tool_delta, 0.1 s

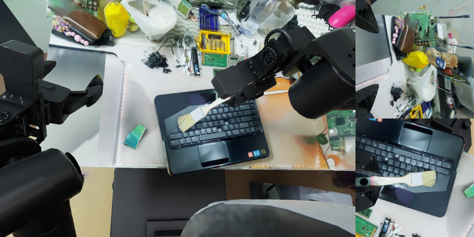R 254 575 203, -5 100 -3, -46 0 89, 19. L -127 529 234, 22 59 77, 97 -2 -26, 92. Camera 707, 19 95 23, 98 -20 0

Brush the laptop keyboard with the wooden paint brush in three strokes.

R466490498500500500493
